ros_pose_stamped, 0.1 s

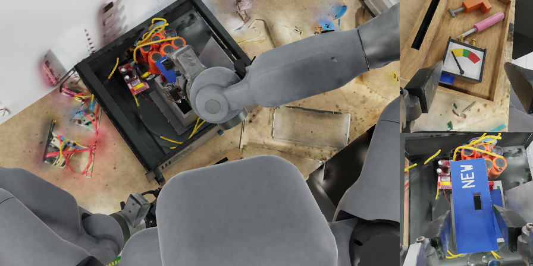R 449 13 234, 49 19 -85, 45 -89 6, 51. L 169 37 83, 19 -64 -74, -79 -55 27, 67. Camera 4 45 1293, 28 -5 -96, -19 -98 0
right_pose: {position: {x: 0.4486, y: 0.0128, z: 0.2339}, orientation: {x: -0.934, y: -0.228, z: -0.272, w: 0.036}}
right_gripper: {position: 0.0513}
left_pose: {position: {x: 0.1694, y: 0.0370, z: 0.0829}, orientation: {x: 0.848, y: -0.391, z: 0.235, w: 0.269}}
left_gripper: {position: 0.0671}

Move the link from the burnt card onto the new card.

right_gripper: {position: 0.0521}
left_pose: {position: {x: 0.1653, y: 0.0449, z: 0.0910}, orientation: {x: 0.877, y: -0.341, z: 0.183, w: 0.285}}
left_gripper: {position: 0.0676}
